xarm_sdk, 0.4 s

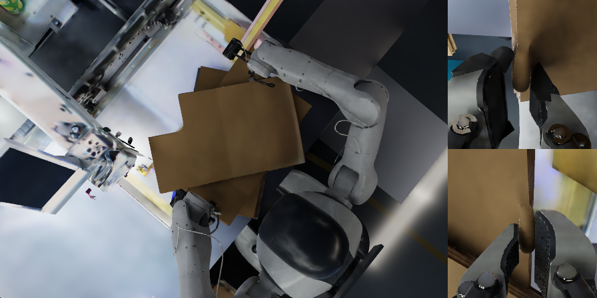R 494 -370 177, 16 -9 -98, 9 -99 10, 9. L 276 142 170, -26 -2 -97, 10 -99 0, 9. Camera 349 -16 1540, 3 -4 -100, -77 -64 0
right.set_servo_cartesian([493.6, -370.3, 177.1, 174.0, -8.4, 6.3])
right.set_gripper_position(66)
left.set_servo_cartesian([276.1, 141.6, 170.2, -179.9, 14.9, 5.8])
left.set_gripper_position(64)

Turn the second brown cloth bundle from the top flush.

right.set_servo_cartesian([539.7, -341.0, 175.1, 173.9, -8.1, 16.7])
right.set_gripper_position(0)
left.set_servo_cartesian([231.4, 121.7, 170.6, -180.2, 15.1, 15.3])
left.set_gripper_position(0)
